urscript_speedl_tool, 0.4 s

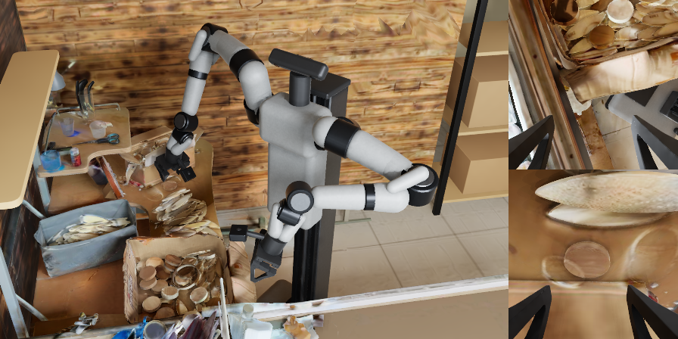R -298 1206 1728, -20 95 23, -74 0 -67, 61. L 6 1065 1105, -40 92 7, 14 -1 99, 64. Base. Camera 1267, 0 56 83, 100 0 0

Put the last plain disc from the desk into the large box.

speedl(in_tool([-0.002, 0.000, 0.008, 0.00, 0.00, 0.00]), a=5) # right
rq_move(76) # right
speedl(in_tool([0.000, 0.000, 0.000, 0.00, 0.00, 0.00]), a=5) # left
rq_move(72) # left
set_base([0.000, 0.000, 0.000])
